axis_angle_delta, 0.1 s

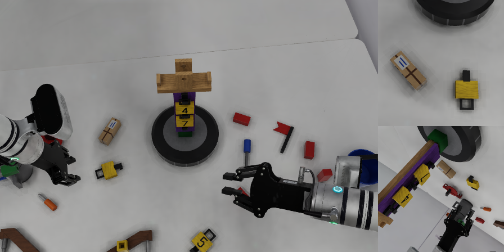R 285 -123 197, 39 87 -30, -78 14 -62, 20. L 394 188 81, 6 -25 -97, -97 -25 0, 38. Camera 93 -28 799, 46 -5 -89, -11 -99 0

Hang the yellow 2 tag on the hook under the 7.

right position: 0.0 0.0 0.0; rotation: 0.21 0.91 0.36 0.1; gripper: 1.9
left position: 0.3 -1.0 -1.1; rotation: -0.97 -0.05 0.22 0.1; gripper: 3.7
